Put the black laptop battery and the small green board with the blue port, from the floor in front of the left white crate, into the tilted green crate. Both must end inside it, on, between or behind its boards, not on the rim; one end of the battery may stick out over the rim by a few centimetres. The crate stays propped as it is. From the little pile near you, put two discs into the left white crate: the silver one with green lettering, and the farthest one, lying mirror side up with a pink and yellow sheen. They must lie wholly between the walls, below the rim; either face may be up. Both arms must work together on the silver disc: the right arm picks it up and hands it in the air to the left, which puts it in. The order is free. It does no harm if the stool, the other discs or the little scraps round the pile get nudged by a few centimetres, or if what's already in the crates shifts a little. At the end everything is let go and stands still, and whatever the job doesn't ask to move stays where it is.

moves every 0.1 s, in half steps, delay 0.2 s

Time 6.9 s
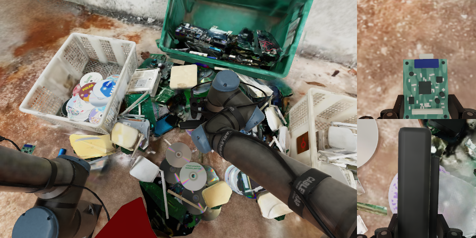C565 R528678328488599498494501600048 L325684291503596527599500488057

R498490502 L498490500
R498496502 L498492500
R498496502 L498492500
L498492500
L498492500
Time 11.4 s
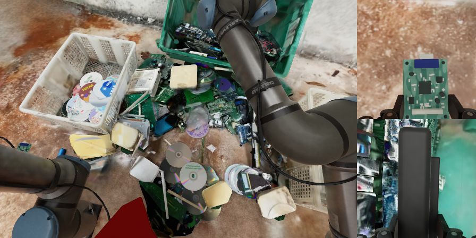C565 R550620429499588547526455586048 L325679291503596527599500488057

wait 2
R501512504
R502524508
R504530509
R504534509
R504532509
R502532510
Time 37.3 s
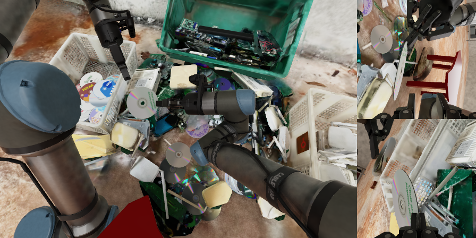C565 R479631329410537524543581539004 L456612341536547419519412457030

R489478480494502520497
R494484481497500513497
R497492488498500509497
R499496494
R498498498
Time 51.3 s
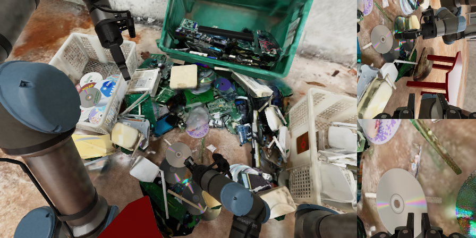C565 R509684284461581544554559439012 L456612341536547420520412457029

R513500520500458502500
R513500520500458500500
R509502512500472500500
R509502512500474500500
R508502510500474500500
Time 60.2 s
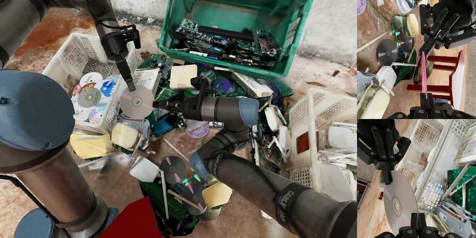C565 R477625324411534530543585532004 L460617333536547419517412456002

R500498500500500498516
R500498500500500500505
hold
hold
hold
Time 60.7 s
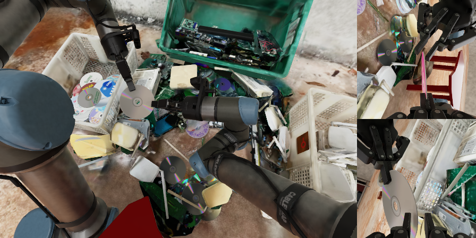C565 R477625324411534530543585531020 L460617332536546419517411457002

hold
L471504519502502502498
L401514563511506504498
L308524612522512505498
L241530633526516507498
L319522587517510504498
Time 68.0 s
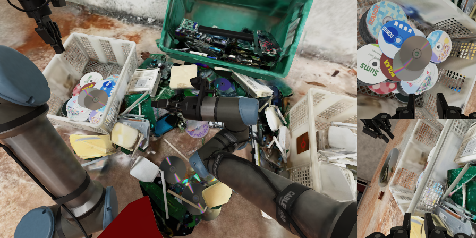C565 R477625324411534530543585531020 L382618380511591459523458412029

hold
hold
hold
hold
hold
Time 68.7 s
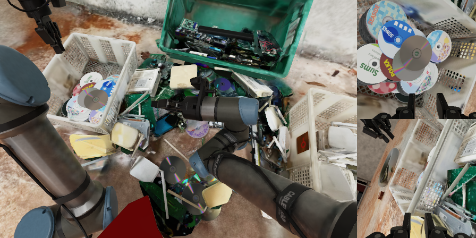C565 R477625324411534530543585531020 L382618380511591459523457412029

done
